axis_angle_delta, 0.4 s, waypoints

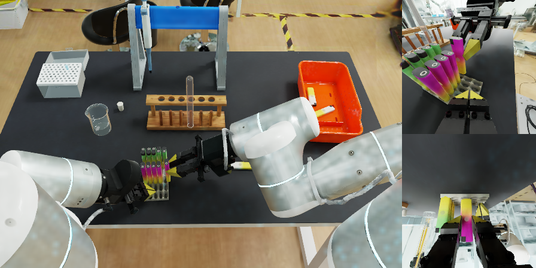R 596 82 66, -2 87 -50, -100 -3 0, 21. L 550 138 20, 31 -64 -71, -91 -43 -1, 0. Camera 66 24 859, 63 -2 -78, -2 -100 1

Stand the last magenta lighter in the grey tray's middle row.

right position: 0.1 0.4 -0.1; rotation: 0.27 -0.96 0.05 0.4; gripper: 0.9
